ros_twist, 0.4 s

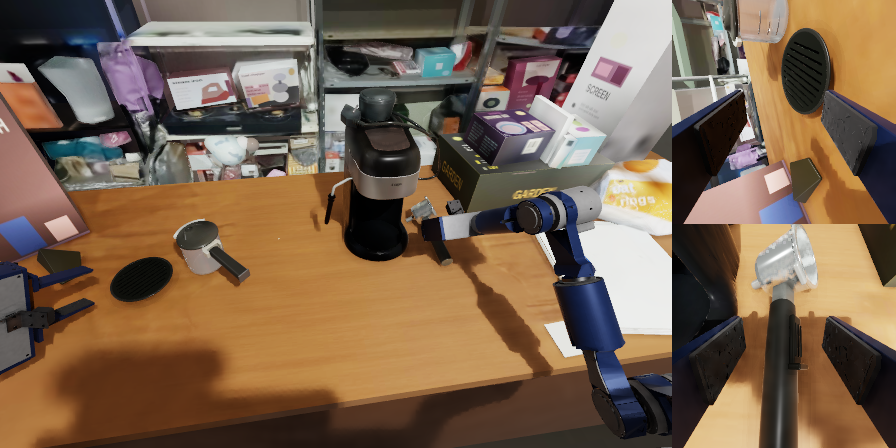R 667 -275 51, 70 9 -71, 14 -99 0, 59. L 500 436 90, 82 -34 -46, -42 18 -89, 58. Base. Head -2 42. Camera 118 -2 557, 75 -4 -66, -5 -100 0

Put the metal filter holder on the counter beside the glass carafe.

right_twist: {linear: {x: 0.018, y: 0.003, z: -0.016}, angular: {x: 0.00, y: 0.00, z: -0.02}}
right_gripper: {position: 0.059}
left_twist: {linear: {x: 0.000, y: 0.000, z: 0.000}, angular: {x: 0.00, y: 0.00, z: 0.00}}
left_gripper: {position: 0.058}
cmd_vel: {linear: {x: 0.000, y: 0.000}, angular: {z: 0.000}}
head: {pan: 0.00, tilt: 0.00}
